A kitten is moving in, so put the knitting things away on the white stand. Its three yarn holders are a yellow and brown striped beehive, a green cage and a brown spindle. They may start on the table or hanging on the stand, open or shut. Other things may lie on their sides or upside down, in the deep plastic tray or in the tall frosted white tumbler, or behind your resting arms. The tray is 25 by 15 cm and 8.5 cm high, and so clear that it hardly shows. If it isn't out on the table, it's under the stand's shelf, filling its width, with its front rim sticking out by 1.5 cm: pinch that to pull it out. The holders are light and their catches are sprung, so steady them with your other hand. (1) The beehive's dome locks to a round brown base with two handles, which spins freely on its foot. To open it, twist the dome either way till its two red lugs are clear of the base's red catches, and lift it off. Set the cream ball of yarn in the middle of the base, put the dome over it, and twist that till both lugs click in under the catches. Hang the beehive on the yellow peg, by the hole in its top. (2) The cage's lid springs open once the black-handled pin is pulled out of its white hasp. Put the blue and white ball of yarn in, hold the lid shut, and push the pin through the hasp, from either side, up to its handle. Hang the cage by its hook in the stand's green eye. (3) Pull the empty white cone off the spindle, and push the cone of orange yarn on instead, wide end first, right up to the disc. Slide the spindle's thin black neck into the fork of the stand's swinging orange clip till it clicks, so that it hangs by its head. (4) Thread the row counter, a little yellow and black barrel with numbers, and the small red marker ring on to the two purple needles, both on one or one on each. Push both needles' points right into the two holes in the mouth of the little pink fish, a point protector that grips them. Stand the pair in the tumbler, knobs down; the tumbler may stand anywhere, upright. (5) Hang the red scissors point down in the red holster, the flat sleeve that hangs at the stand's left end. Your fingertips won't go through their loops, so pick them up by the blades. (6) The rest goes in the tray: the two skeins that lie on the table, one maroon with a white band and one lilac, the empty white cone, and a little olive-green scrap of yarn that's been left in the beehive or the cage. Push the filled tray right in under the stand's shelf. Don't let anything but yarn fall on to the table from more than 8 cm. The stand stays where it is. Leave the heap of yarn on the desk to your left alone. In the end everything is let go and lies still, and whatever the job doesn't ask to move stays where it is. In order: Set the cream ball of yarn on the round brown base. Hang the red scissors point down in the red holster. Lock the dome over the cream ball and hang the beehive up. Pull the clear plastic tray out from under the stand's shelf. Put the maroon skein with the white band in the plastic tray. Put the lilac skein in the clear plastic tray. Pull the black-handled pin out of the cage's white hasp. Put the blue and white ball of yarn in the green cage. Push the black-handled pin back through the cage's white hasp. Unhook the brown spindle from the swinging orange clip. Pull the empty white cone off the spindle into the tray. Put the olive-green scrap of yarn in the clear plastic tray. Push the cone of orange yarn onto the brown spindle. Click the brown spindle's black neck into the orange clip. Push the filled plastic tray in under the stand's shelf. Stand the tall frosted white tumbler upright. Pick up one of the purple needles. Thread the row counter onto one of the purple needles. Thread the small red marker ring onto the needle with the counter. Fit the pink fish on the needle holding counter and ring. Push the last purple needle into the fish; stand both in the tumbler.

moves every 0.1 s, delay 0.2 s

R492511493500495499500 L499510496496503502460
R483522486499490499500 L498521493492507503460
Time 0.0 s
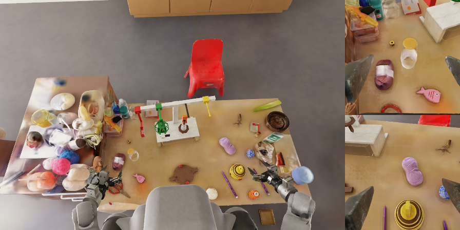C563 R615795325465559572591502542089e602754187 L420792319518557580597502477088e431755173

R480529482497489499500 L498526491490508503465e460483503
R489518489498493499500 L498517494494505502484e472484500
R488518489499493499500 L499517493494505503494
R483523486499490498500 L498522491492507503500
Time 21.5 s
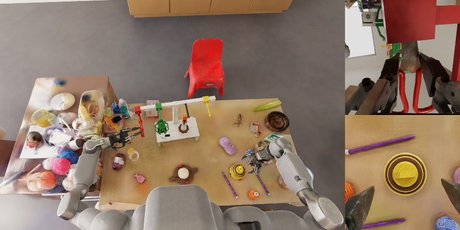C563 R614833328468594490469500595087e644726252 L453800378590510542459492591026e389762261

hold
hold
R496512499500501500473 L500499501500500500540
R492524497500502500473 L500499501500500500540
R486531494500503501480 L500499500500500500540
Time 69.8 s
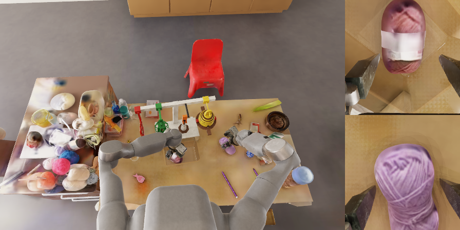C563 R596863378486597522584500554084e617714311 L502847352500600497435498424074e426738318

L501488500
L500490499
L500491499
L501492500
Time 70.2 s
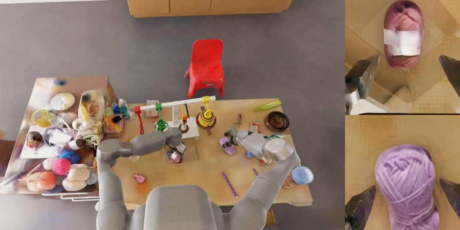C563 R596863378486597522584500554084e617714311 L502843352501600497435498424074e425736318

L501492500
L501492500
L501493499
L501496499
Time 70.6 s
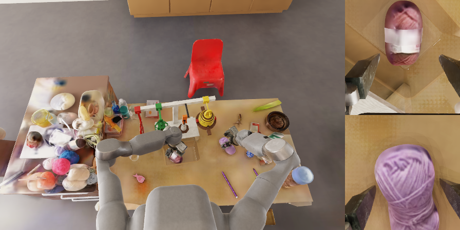C563 R596863378486597522584500554084e617714311 L502840352501600497435498424074e424734318

L501498499
L500498500
L500498500
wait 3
R500500500500499500494
R500500500500499500494
R500500500500500500488
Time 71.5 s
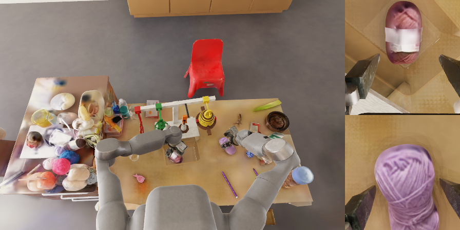C563 R596863378487597522584499555083e617714311 L502839352501600497435498424074e424734319

R500500500500500500488
R500500500500500501488
R500500499500500501488
R500500499500500500488
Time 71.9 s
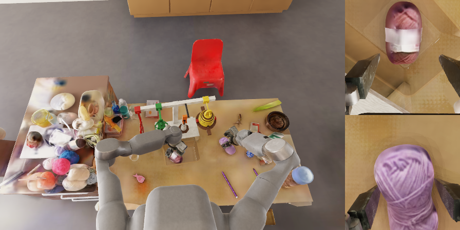C563 R596863378486597522584500555066e617714311 L502839352501600497435498424074e424734319

R501500499500500500488
R500500499500500500488
R500500499500500500488
R500500499500500500488
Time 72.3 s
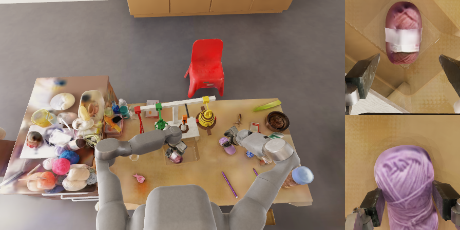C563 R596863378486597522584499555053e617714311 L502839352501600497435498424074e424734319

R500500499500500500488
R500500499500500500488
R500500499500500500488
R500500499500500500494
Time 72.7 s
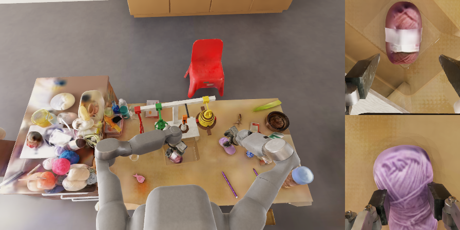C563 R596863378486597522584499555044e617714311 L502839352501600497435498424074e424734319

R500500499499500501494
R500500499499500500494
R502500500500501500504
hold
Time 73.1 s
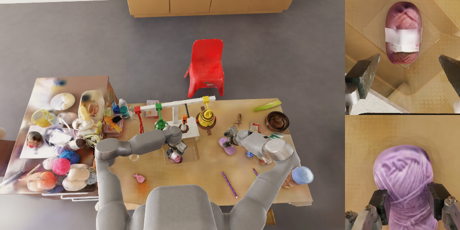C563 R596863378486597521584500555044e617714311 L502839352501600497435498424074e424734319

hold
hold
R496486497500499500490 L499495501502497497460
R493472494 L498490503504493493460
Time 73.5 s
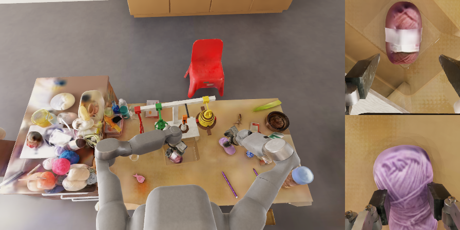C563 R596863378486597522584500555044e618712310 L502839352501600497435498424074e422734318

R490463496 L498488503504491492465
R484467492501497500490 L500488500504492492483
R478471488501496500490 L500488501505493492493
R476474484500496501490e512485487 L499489501505492492500
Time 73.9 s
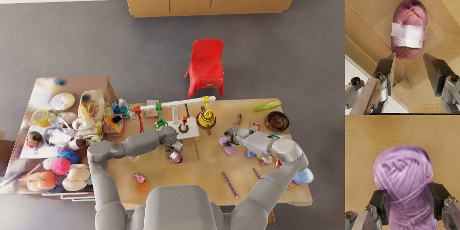C563 R593851375486597522583499556044e622706307 L502835354511599504444509418032e415734314

R484482490e508490491 L501493499502495495500
R483481492500498501490 L501493499502495495500
R480477488500497500490 L499490502504493493500
R476474486500496500490 L497490502504492492500
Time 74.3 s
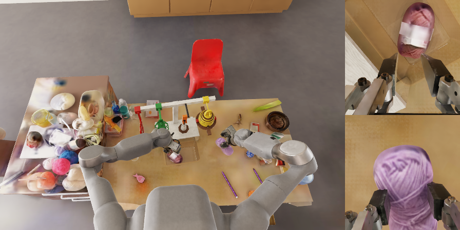C563 R585843370485597520580500560044e625700303 L501830355520598510453518414030e407735309

R484483490 L500493499503495495500
R483484491500498500490 L500493500503495495500
R479481488500497500490 L500490502504493493500e486512481
R471477487500496501490e496481501 L497489502504491493500e485513478
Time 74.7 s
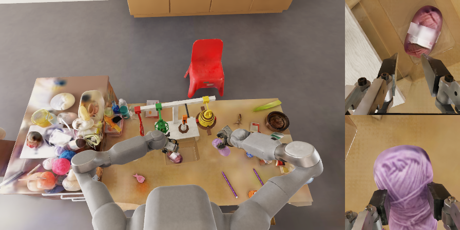C563 R578836365485597520578499563044e627695301 L501826356527595517464527411030e400737303

R481484493e493481505 L500493499503495495500
R479489494501496500490 L500493500503495495500
R473491492501496499490 L499491502504493493500
R463489490500495500490 L498489502504492492500
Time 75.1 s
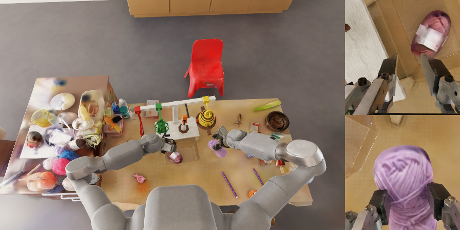C563 R569829361484597519576500566044e625690302 L500822358533591525475534409030e395741296

R474491495500496500490e485488513 L499493499502495495500
R474497499e479489517 L499493500503495495500
R471502500500497499490 L499490502504493493500
R463504497500495500490 L497490501504492493500
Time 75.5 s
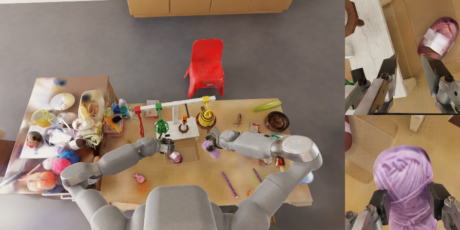C563 R558827359483597519573500568044e620688306 L499818359539586533487541410030e391743290

R475502499500497500490 L499494500502495496500
R475505500500497500490 L499494500502495495500
R469509502e471502521 L498490503504492493500
R462511502500497500490e466504524 L497490502504491493500
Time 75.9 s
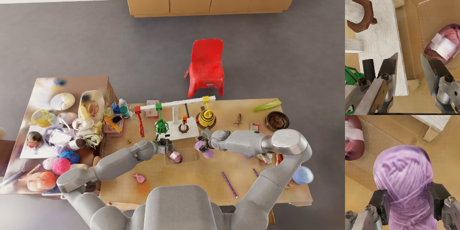C563 R544829359482597518570500571044e611688314 L498814361543580542502546411030e388746282

R477507502500497500490 L500493499503495495500
R478511503500498500490 L499493500503495495500
R473516504501498500490 L498491502504493493500
R465519503501497500490 L497490502504492492500
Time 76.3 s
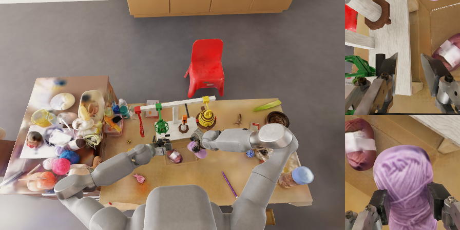C563 R536832360482597517569500573044e602690320 L497810362545574550512550414030e386748277

R478513501e476507512 L498495499502495495500
R488519502e481511509 L499495500502495496500
R495530503500499500490 L498493503504493494500
R495538499 L497493502504492492500
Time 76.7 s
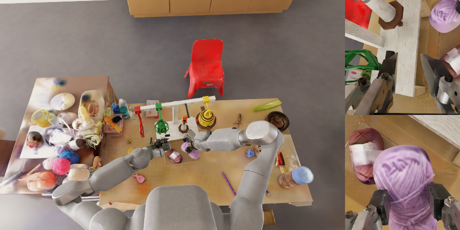C563 R526839361481597518567499574044e594696326 L496806363546568557525552418030e385751271

R497525498 L498498499502495495500
R499525499 L498498500502495496500
R499531502 L498495502504492493500
R501539499 L498495501504492492500
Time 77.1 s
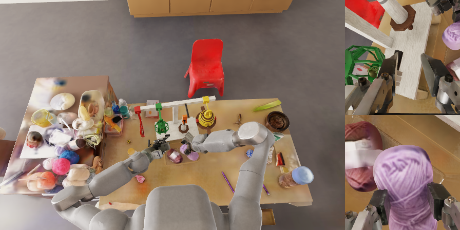C563 R524850361481597518566500575044e590704328 L495804365546561565537553424030e384754265

R502527499e497525499 L500499499502495495500
R502511499e502513498 L499497502504493493500
R499501502 L498494504506489490500e504510485
R500499502 L496498501506487488500e507513484
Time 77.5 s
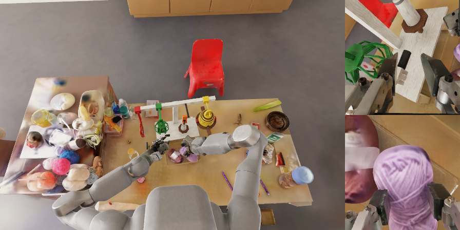C563 R524860360481597517566500575044e587712328 L494801366544551574550554432030e385757259

L498497501506488488500
L497501501505488488500
L495499504506487488500
L494501503506487489500
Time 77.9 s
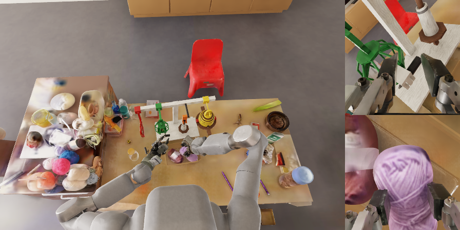C563 R524860360481597517566500575044e588712328 L492797368538536586571548449030e389763253

L495501503506487489500
L495502504506487488500
L495502504506487488500
L494502504506487489500
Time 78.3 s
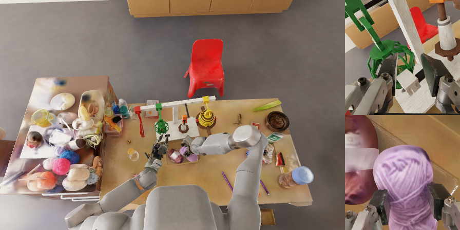C563 R524860360481597517566500575044e588712328 L490795370525521594587538468030e397772247

L494502503506487489500
L494502503506487489500
L495502504506487489500
L495502504505488490500e534518491
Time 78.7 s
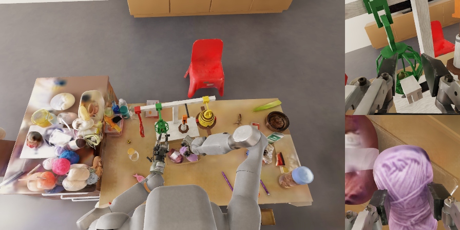C563 R524860360481597517566500575044e588712328 L487793372509508599597524489030e408780243

L495503503504489491500e532515492
L495504502503492493500
L496503502504492493500
L495501503505490492500
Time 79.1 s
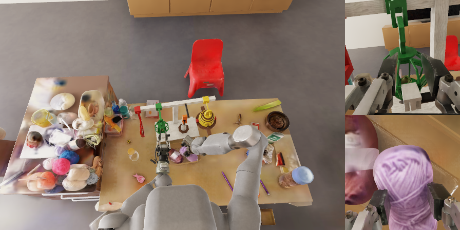C563 R524860360481597517566500575044e588712328 L485793374495500600599510505030e420786241

L498502502504492493500
L499503501501496497500
L499504500
L500502500
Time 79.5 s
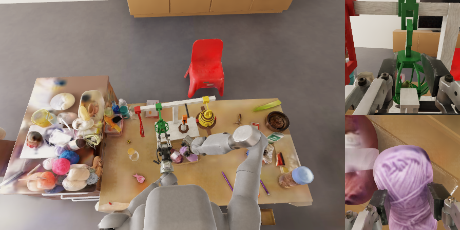C563 R524860360481597517566500575044e588712328 L484792375485496599599500515030e427789241

L500502499
L500502499
L500502499
L500502499
L500502499
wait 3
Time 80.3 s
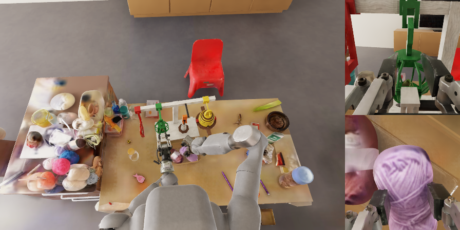C563 R524860361481597517566500575044e588712328 L484793375484496599599500516030e428789241

R500500500500499500514 L498501512
R500500500500499500512 L496500525
R502486498500500500509 L494497528
R505473495 L495498523
R505469495 L497500519
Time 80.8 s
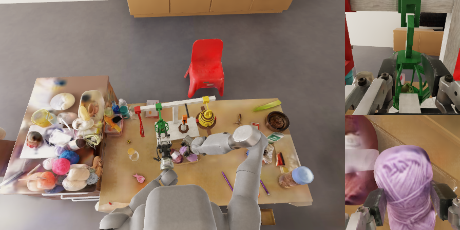C563 R525858360481597517566500575054e589710328 L483793382484496599599500516030e429789245

R503481496 L498499512
R502486495 L499498505e493497510
R504486494 Le492497509
R503486495 L500498501
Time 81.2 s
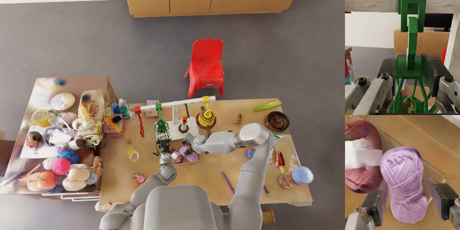C563 R526849360481597518566499575055e593703327 L482793387484497599599500516030e430789249

R503489496
R503491496
R503493496
R502495496 Le494497507
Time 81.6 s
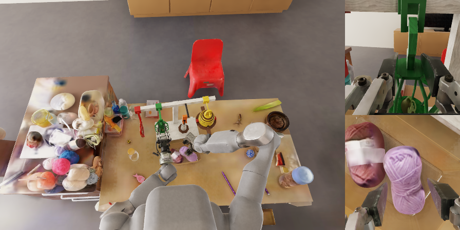C563 R527844359481597518566500575055e595700325 L482793387484497599599501516030e428789251

R502496496 Le493497508
R502495496 L501498501
R502495496
R502497496e496492501
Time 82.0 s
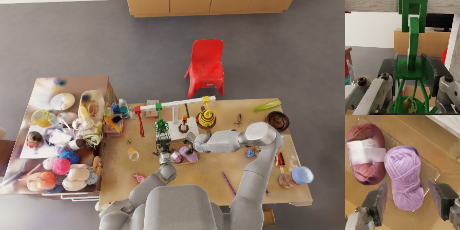C563 R527841359481597518566499575055e596698325 L482793387484496599599500516030e427788252

R502499497e495494502
R501501497
R499501497
R499501496
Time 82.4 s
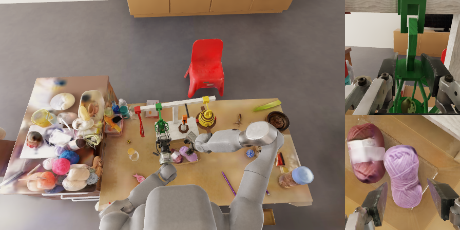C563 R528840359481597518566499575055e596696325 L482793387484496599599500516030e427788253

R499501496
R499501497
R500502497
R500502497
R500501497
R499501497
R499501497
R499502497
R499502497
R500501497 L500500500500500501470
R500501497 L500500500500500501470
R500502497 L500500500500500500480
R500502497 L500500500500500500493
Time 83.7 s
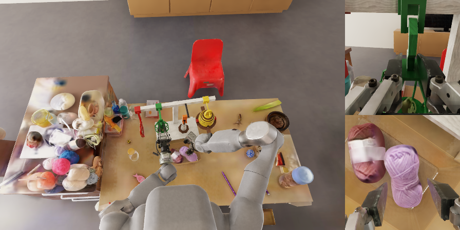C563 R528840358481597518566499575055e596696325 L482793387484496599599501516007e427788253

R500501497 L500500500500500500493
R500501497 L500500500500500500493
R500502497
R500502497
R500501497
R500501497
R500502497
R500502497
R500502497
R500502497
R500502497
R499501497
R499501498
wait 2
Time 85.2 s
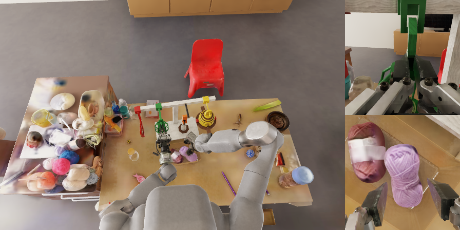C563 R528840358481597517566500575055e596696325 L482793387484496599599501516008e427788253

hold
R489498489504494502479 L501495497
R479496478509489504479 L501490495
R485497478506492503485 L501491496
R485498476505492504495 L503494487
R480496478510489505500 L505497477
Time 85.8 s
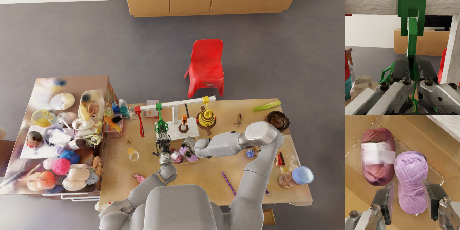C563 R522839353475594523558495581035e596696325 L482791386484497599599501516008e426788251

R487499478505492503500e505509498 L505498482
R488501478504492503500e506511498 L501504481496501499493
R483497482509490505500 L496509473491501498493
R487499480506493503500 L497507477493500498493
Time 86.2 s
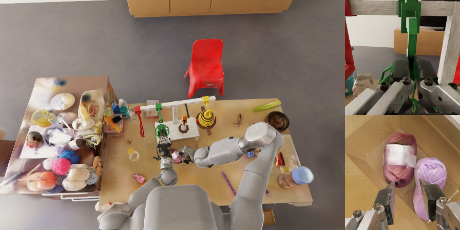C563 R515838347467589531547487588035e596699325 L482792378484499599599502516008e424788247

R490502479505493503500 L495506480492500497493
R484500480508490505500 L492515476487501497493
R490503479506492503500 L493511479489501498493
R491504480506492503500 L494510481490500497493
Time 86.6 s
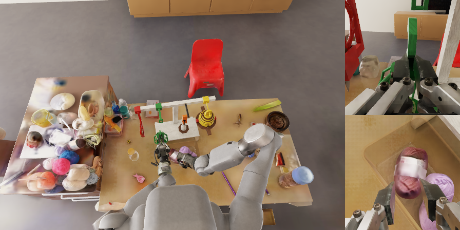C563 R508836340457582537536479591035e596703325 L479800368485517597599502515008e420786240

R488503482508490504500 L491515478488500497493
R491505481506491502500e500516500 L492514479489500498493
R492504482506492502500e501516499 L492514481490500497493e497496481
R490502485507492504500 L492518479489501497493e497496480
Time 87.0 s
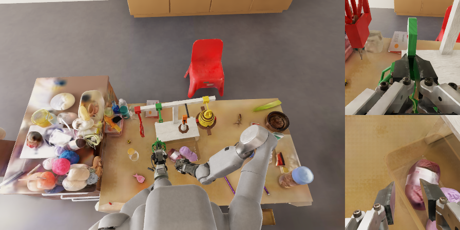C563 R503838333448577538524470592035e594708326 L476807360486534593599502514008e417784233

R491504483506492504500 L490521478488500498493
R493505484506492503500 L492521481489500497493
R493505485507492503500 L492523482490500497493
R492505486507492503500 L491525480489500498493
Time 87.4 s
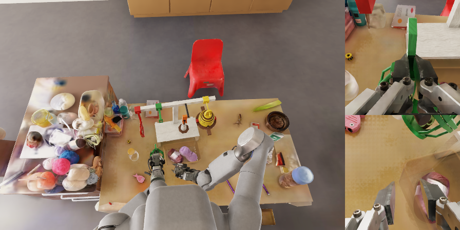C563 R498838327439569539515462591035e592714326 L473817351488550586599500513008e415783226

R495505490504494502500 L495516487493500499493
R495504491505494502500 L495515489494500499493
R493502490507493503500e499514498 L494523484490501498493
R492505485507492503500e498517497 L491528480489501498493
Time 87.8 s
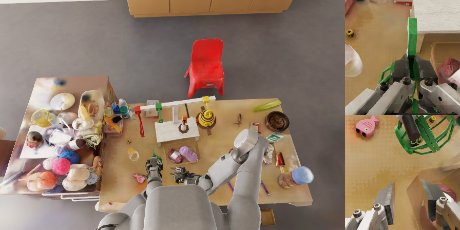C563 R495838323432562539508453588035e590719327 L470827345490561578599500513008e413781223

R496504492504495501500 L493516488494500499493
R496504491504495501500 L495516491495500499493
R492502490507493503500 L497519492495500499493
R494505488506493503500 L495519492495500500493
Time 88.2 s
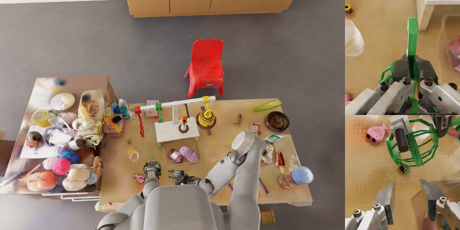C563 R491839318426557537501447585035e588724326 L468836339492571570599499512008e411779221

R496505491505495502500 L497515493496500500493e492497506
R498503496503497501500 L498508496e490497508
R497502495503497501500 L499506500
R495501494504496501500 L501506501500501499493
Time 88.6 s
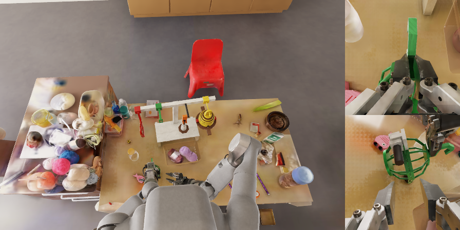C563 R489840314422552534496441581035e586727326 L466843336492574566599500513008e410779221

R496502493504496501500 L500507501
R497502495503497501500e501507498 L500505502
R498503496503497501500e502506497 L500504501
R497501498503497501500 L501503501
